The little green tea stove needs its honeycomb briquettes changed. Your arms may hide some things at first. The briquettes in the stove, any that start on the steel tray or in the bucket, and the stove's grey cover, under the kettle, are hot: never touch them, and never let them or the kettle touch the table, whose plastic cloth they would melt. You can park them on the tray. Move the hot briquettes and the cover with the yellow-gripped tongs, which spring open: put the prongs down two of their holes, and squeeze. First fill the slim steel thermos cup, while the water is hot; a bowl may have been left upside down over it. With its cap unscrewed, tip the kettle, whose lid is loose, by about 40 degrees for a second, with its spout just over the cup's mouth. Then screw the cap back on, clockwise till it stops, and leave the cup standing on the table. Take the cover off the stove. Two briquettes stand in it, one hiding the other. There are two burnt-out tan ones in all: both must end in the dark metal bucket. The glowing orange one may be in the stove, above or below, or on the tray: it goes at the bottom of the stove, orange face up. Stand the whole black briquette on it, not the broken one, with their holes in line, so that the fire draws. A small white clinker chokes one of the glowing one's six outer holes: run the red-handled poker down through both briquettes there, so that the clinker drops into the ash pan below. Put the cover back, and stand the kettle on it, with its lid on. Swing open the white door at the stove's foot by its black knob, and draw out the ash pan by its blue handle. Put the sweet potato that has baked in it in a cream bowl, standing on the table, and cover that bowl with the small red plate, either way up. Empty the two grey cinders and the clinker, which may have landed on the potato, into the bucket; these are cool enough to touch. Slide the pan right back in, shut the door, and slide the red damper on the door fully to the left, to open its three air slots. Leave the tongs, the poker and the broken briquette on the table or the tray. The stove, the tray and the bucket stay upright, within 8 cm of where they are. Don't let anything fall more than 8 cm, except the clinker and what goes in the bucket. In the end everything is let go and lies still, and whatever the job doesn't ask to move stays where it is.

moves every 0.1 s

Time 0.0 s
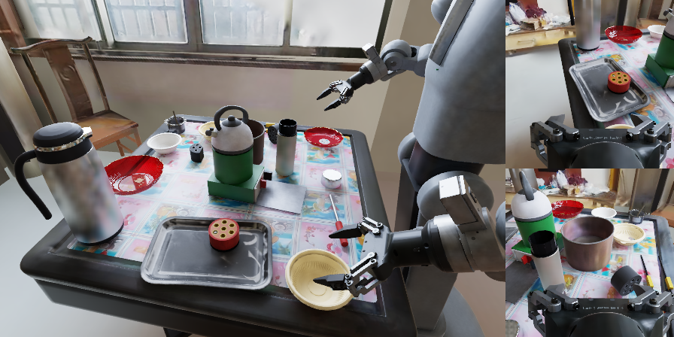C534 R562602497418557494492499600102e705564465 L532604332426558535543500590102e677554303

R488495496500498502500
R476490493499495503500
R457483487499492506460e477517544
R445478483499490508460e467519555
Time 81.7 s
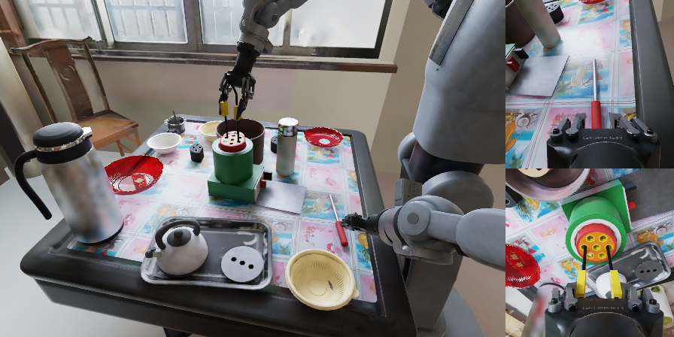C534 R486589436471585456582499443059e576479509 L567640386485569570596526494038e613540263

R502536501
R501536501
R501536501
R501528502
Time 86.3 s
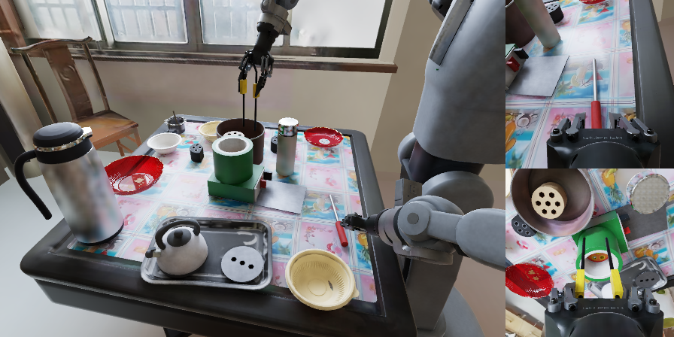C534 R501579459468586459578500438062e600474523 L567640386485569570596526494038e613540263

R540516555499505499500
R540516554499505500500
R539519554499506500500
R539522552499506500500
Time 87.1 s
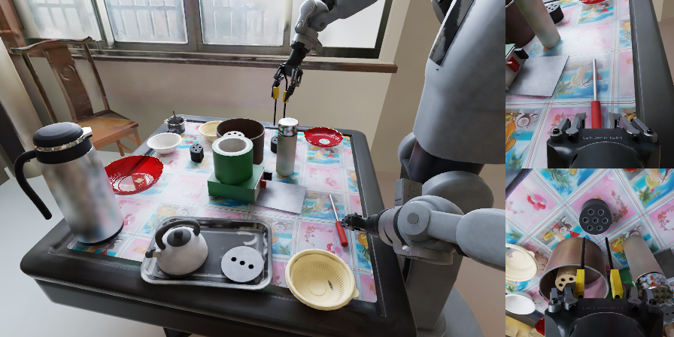C534 R526597497462586465567500425062e636493539 L567640386485569570596526494038e613540263

R510531511499505500500
R507525505
R503513502
R501505500
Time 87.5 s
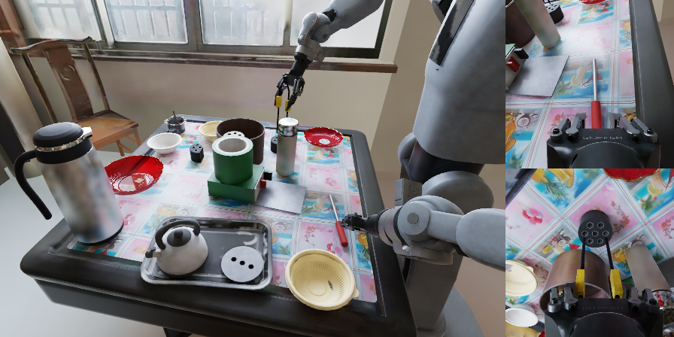C534 R529607500460585466563499423062e637497539 L567640386485569570596526494038e613541263

hold
hold
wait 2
R500504499 L498507506
R499507498 L496514511
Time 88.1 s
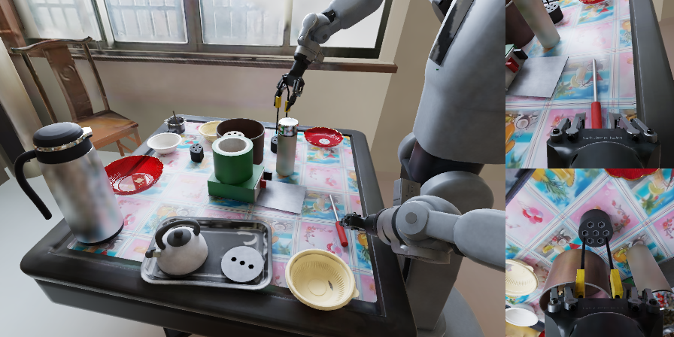C534 R529608499460585466563499423062e636496539 L567641388485569571596526494038e614544264

R500511499 L495519515
R500512500 L495520515
R501513501 L496516513
R501512500 L497513510
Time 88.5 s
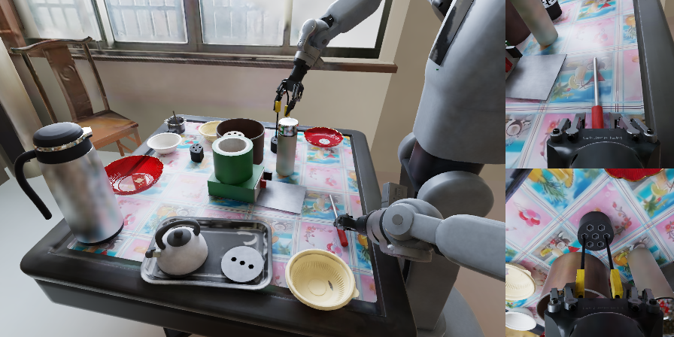C534 R529612499460585466563499423062e632496539 L565648394485569571596526494038e617555269

R501517500 L498508505499500499463
R501522500 L500503501499500499463
R502524501 L499501500499500500473
R502522501 L500500500500500500482
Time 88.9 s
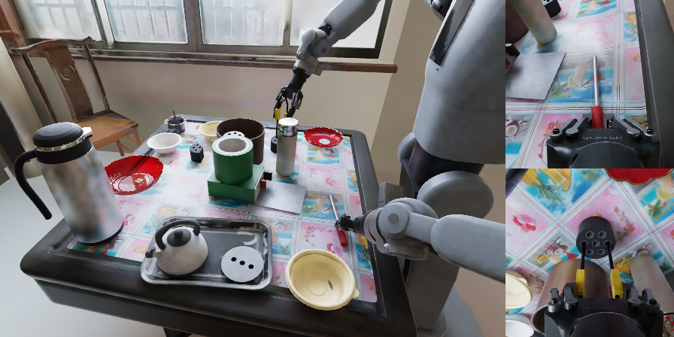C534 R529620499460585466563499423062e627497539 L565649394486570570597526494019e617557270

R501512501500500499483 L500500500500500500482
R501504501500500499483 L500500500500500500482
R499500501500500500486
R500500500500500500486
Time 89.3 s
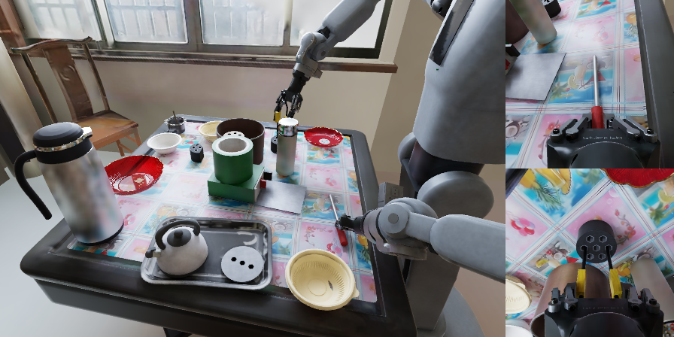C534 R529622499460585466563499423059e625497539 L565649395486570570596526494019e617557270

R500500500500500500486
R500486500 L500488499
R500472500 L500475500
R496455498 L495456501501504506490
R496447496500499501490e535507501 L491446501502507511490
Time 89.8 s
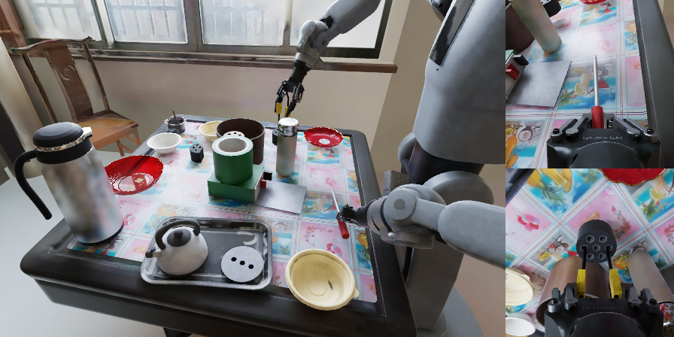C534 R530611500462586467563498423059e632496539 L563638393484570570595530491019e614549266

R492442492500498502490e528506500 L481443500503513520490
R488440488499497502490 L475446499504518528490e480451484
R484438481500495502490 L469447497503521534490e473445488
R480436476501493502490 L467447497502523536490
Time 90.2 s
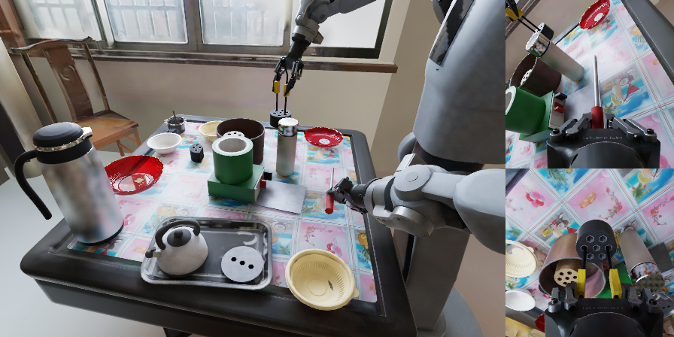C534 R526588494463586464567498426059e637493538 L552616392476558578569567472019e602527261

R476439468501492502490 L466447501497524538490
R473444465501492501490 L467451504493524540490
R469458458501492500490 L469452509490524540490e451426526
R465470452501492500490 L469455510488522539490e473444523
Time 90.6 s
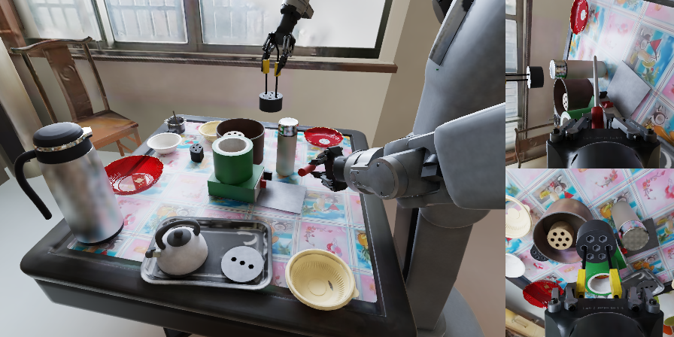C534 R515568477467586460575498434059e623478532 L537596393472552581509585448019e579495268

R463487447500493500490e444466473 L469455516485523539490
R461496446500495501490e442473469 L469457518483523538490
R462508447501496500490 L470459522481524536490
R462512445501496500490 L471462524479525534490
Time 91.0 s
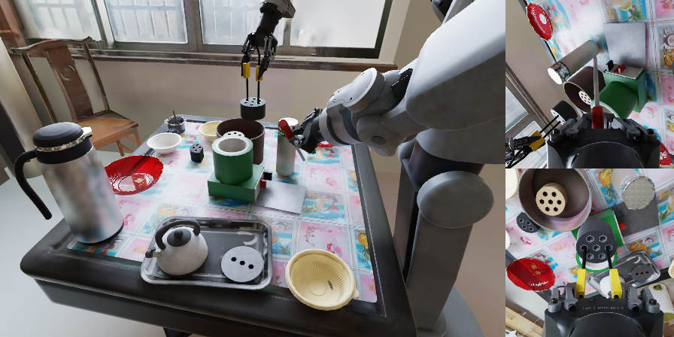C534 R500567455469585458579499439059e601469521 L525580400470558576448557436019e571475280

R464513448501496500490 L473467526477524530490
R466512451500496500490 L474471525477522528490
R473515464 L479476522480519523490e495463541
R481519475500498500490 L482481519483515518490e498472534
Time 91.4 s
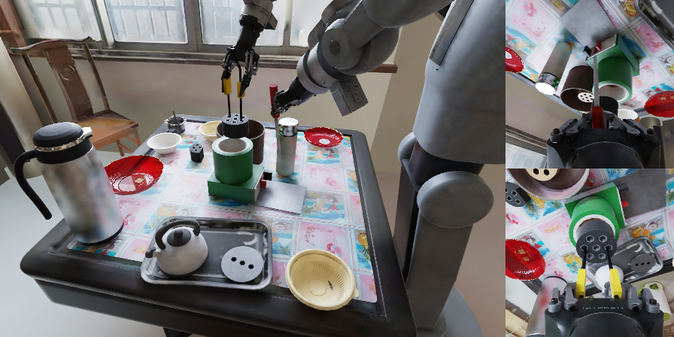C534 R488573438471585457582499443059e583470510 L516570409469569565417514446019e567457297

R490520488e482504487 L487487513489509512490
R495518495e489503492 L491489509493506508490
R499511502 L496496503496503504490
R500505502 L497497502
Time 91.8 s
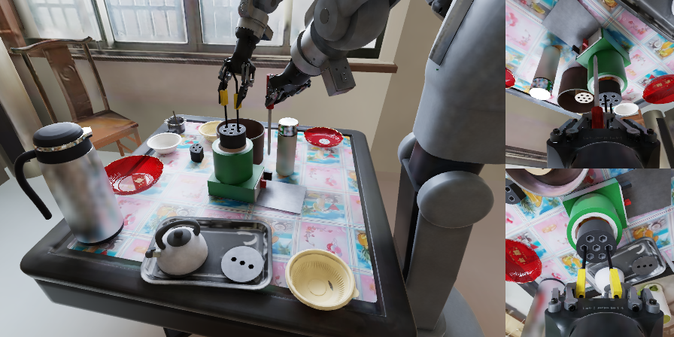C534 R487579435472586457582498443059e578472507 L513567412467572561412501452019e567452304

hold
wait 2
R499502501500501501490
R499504500
R501509500
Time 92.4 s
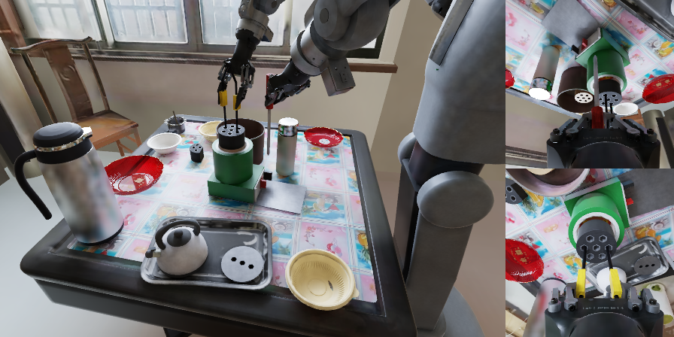C534 R486580435470585457582499443059e578472507 L513567412467572561412500452019e567452304

R500512500
R501514501
R500514501
R500521501
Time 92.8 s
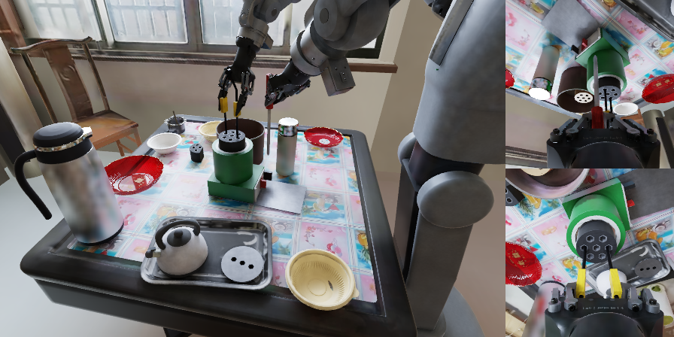C534 R486585435470585457582499443059e576475507 L513567412467572561412500452019e567452304

R500529501
R501528501
R501522501
R500510501
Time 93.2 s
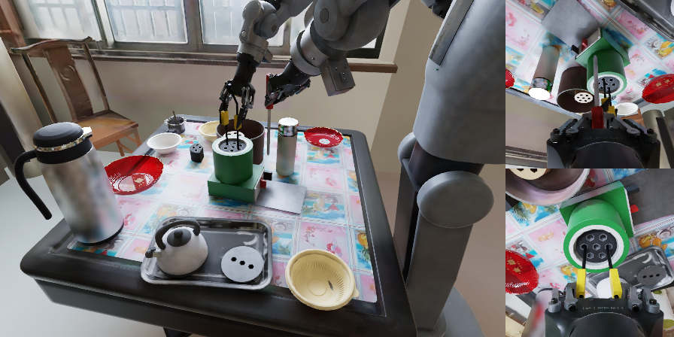C534 R486594435471585457582499443059e573479507 L513567412467572561412500452019e567452304

R500504501
hold
hold
R499499500500500500514
